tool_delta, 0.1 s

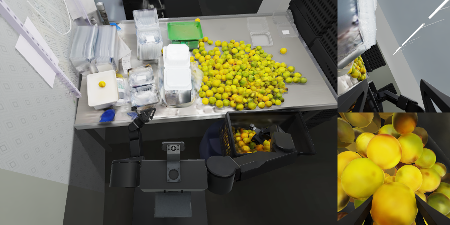R 631 1255 446, -14 98 14, 69 0 73, 48. L -90 1023 553, 72 -42 55, -18 -88 -44, 71. Camera 1403, 1 89 46, 100 -1 0

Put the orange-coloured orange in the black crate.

R495499501500498499514 L500500500500500500501
